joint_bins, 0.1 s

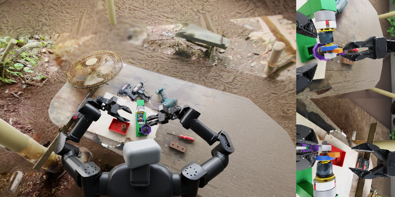R joints -62 -55 61 -110 -47 30 51, 439 -31 196, -1 82 -57, 100 2 2, 14. L joints -54 47 -41 -96 26 29 -81, 469 89 218, -14 -81 -57, -98 17 0, 58. Camera -123 -17 1357, 55 -2 -83, 0 -100 2

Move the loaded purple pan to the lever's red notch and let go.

128 128 128 128 128 128 128 0 128 128 128 128 128 128 128 162
